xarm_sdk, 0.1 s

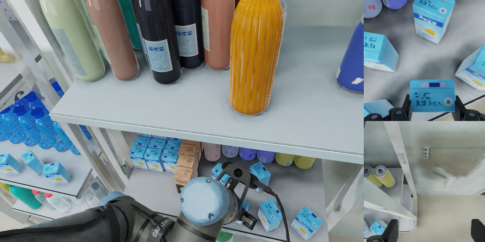R 377 -347 418, 48 -2 -88, -1 -100 2, 88. L 348 23 76, 37 -17 -91, -41 -91 1, 50. Camera 72 10 757, 61 26 -75, 25 -96 -12
right.set_servo_cartesian([377.4, -347.1, 417.7, 178.9, -28.6, 0.2])
right.set_gripper_position(850)
left.set_servo_cartesian([348.4, 23.5, 76.2, 179.6, -23.9, -23.9])
left.set_gripper_position(482)

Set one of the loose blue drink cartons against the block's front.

left.set_servo_cartesian([347.5, 23.3, 78.6, 179.7, -23.8, -24.0])
left.set_gripper_position(91)
